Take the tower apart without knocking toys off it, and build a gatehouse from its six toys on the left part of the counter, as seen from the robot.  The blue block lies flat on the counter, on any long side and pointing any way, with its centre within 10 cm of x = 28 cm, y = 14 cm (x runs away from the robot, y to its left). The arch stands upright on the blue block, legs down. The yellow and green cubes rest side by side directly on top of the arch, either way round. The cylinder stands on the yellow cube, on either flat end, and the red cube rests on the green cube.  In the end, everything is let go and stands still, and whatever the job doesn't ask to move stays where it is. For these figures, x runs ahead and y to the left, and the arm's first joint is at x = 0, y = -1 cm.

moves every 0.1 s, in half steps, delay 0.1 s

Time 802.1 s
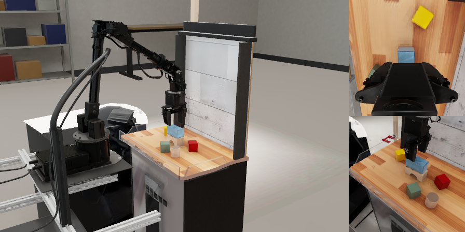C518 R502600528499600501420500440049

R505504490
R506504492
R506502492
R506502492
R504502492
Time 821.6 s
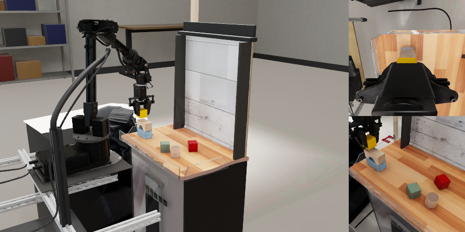C518 R473598546500600499416499445029

R499512498
R499506498
hold
hold
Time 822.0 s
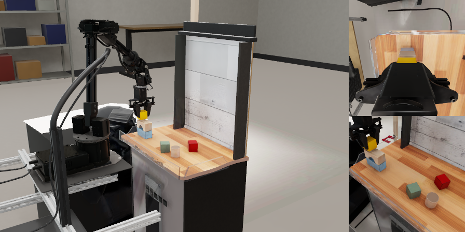C518 R473600546499600498417499445029

hold
R498506501
R499510503
R498508501498498501514
R498504501500498500512
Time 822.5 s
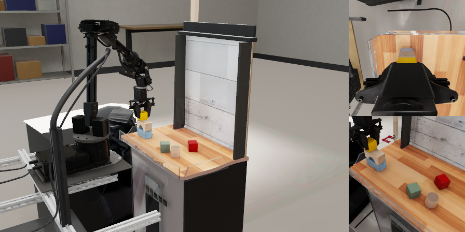C518 R473601546499600498417498444030

R498502501500500500510
hold
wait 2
R499478503502498499509
R500456506504498499509
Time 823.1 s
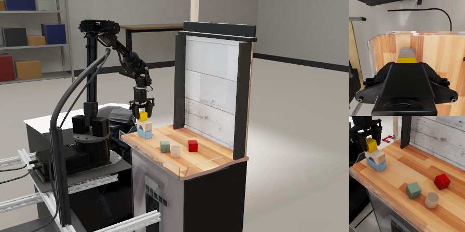C518 R473601546500600498417499444042

R510444497504504499505
R519436488503508497500
R528458462502518499500
R534482441500524500500
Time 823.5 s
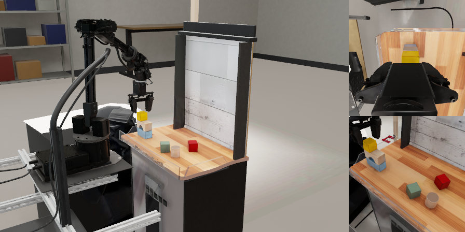C518 R473594544499600498416498445049

R528492449498520501500
R531506451500522500500
R539516444501526497500
R542516445503526497500
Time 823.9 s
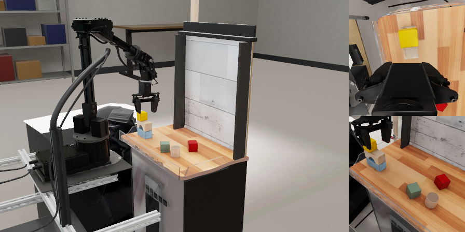C518 R478594535498600497410497457049

R542514445503524497500
R542518441501524497500
R538516442499522498500
R537520442500522500500
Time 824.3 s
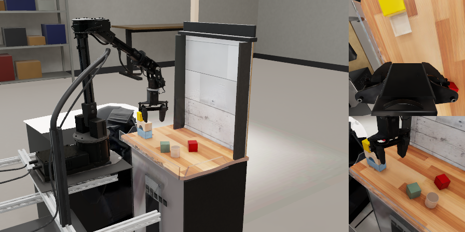C518 R485598524498600498404497472049

R533526446500520500500
R530524449498520501500
R522516462499514503500
R518516469498512501500
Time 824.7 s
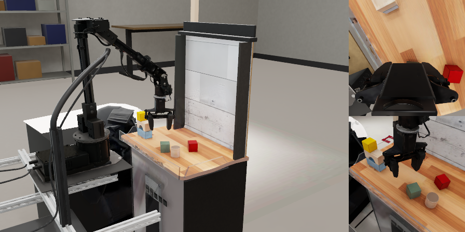C518 R491601515498600500401498483049

R515520474500512500500
R511520476500512500500
R512514479498510501500
R510510484498506501500
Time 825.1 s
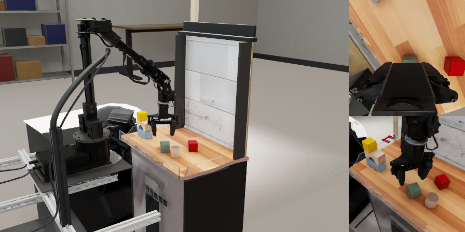C518 R493605511498600499401498489049

R507510489
R506514492497500499500
R503516491
R501516491497498499500
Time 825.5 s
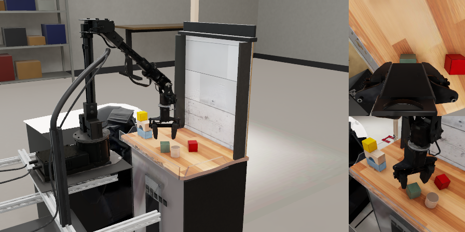C518 R494607510498600499400498491049

R502510493
R504504492
R505502494
R502502493
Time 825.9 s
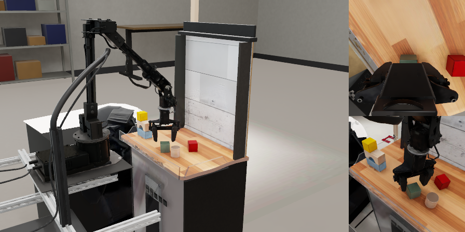C518 R494609510498600499400498491049

R505500494
R505500494
R503500497
hold
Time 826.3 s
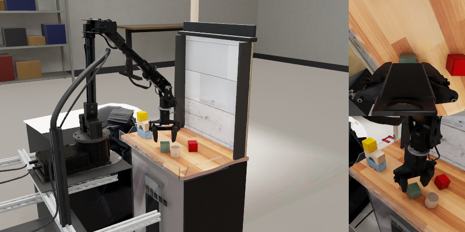C518 R494609509499600498400499491049

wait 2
R503506501
R507514502501498497500
R502524499500498500500
R494530495
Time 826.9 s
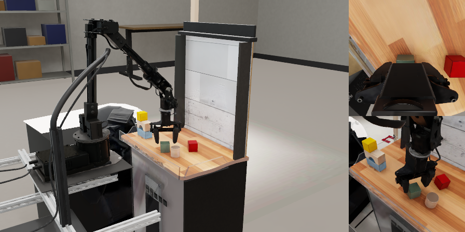C518 R496610510500600499401500489049

R491528499497498503496
R491522505499496503500
R495512504499496503460
R494504502499498503460
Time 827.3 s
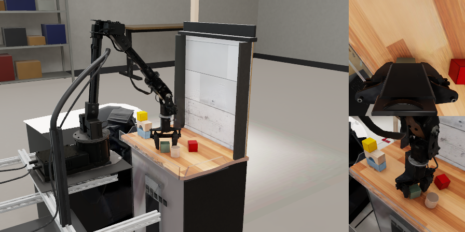C518 R495615509500600498401500489038

R496500501500500500469
R496500501500500500471
R496500501500500500471
R496500501500500500471
R502482506
R505464509503500497490
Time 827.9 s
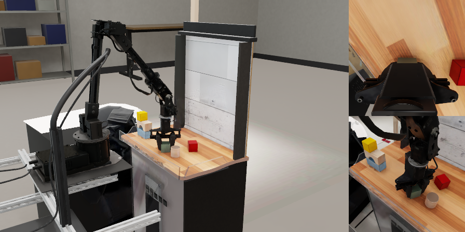C518 R495615509499600498401499488029

R497454524503490497490
R486452536501482497490
R478454551501480497490
R475456560503480497490
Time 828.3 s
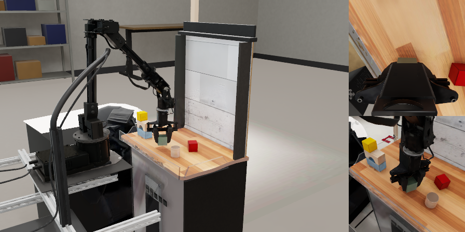C518 R491608514498600497402498479029

R477462555501484497490
R474464556501482497490
R468464560501476497490
R472466557501476497490
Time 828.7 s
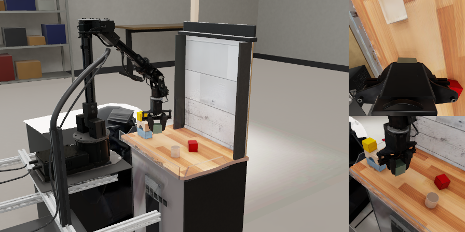C518 R487603523499600497405498468029

R473472555500478500490
R472478551500480500490
R474484544498482501490
R484488528499490503490
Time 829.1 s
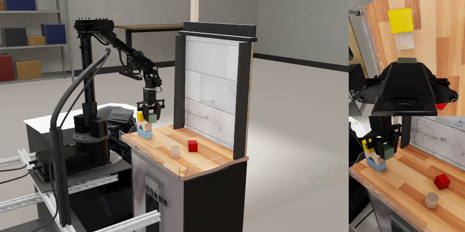C518 R482598532501600498411500454029

R489494524500488500490
R488498523500484500490
R486500523500482500490
R492498515500490500490
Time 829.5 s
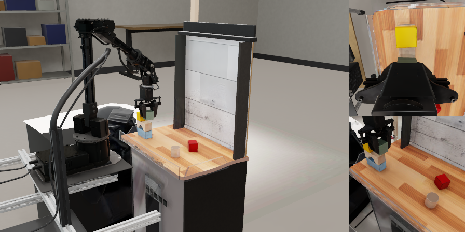C518 R479597537501600498416499445029

R497502509
R497508505
R497512503501500502490
R497512503
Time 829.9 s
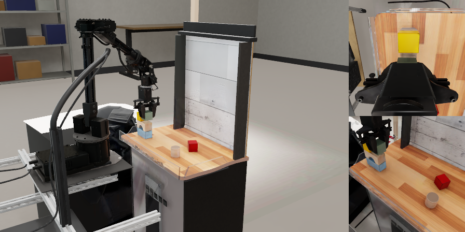C518 R478598538501600497417499444029

R497512505
R497508503
R496504501
hold
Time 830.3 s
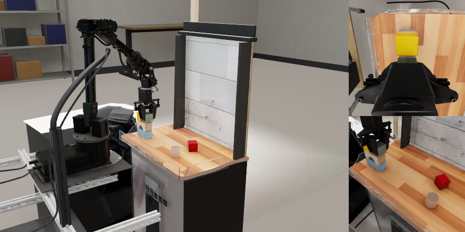C518 R478600538501600497417499444029

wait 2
R499506503501500502490
R499512503
R500510500501500502514
R498504501501500502512
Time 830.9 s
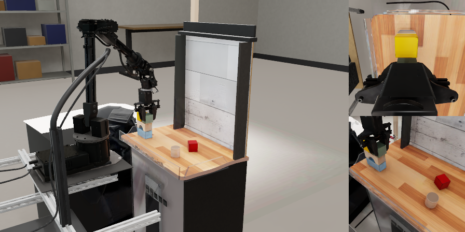C518 R478601538501600498418499443030

R498500501501502502509
hold
hold
hold
R501478504502500499509
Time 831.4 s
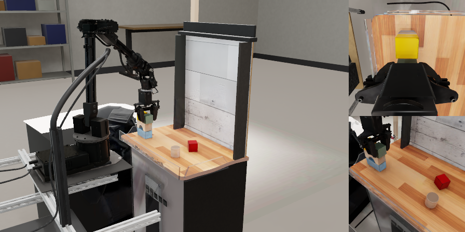C518 R478601539500600498417499444040

R502456506504500499509
R512444492504506499505
R524436482506512498500
R532458461502520499500
